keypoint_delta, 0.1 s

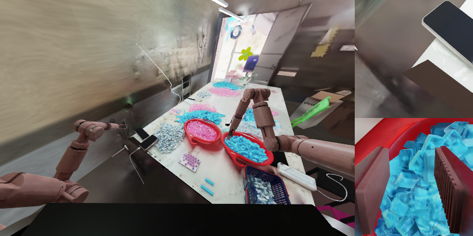R 371 543 488, 0 100 0, 54 0 84, 30. L -441 524 573, -2 69 73, 100 0 2, 81. Base. Camera 704, 0 61 80, 100 0 0

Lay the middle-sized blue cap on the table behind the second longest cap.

R514508513499500496498500507 L500500500
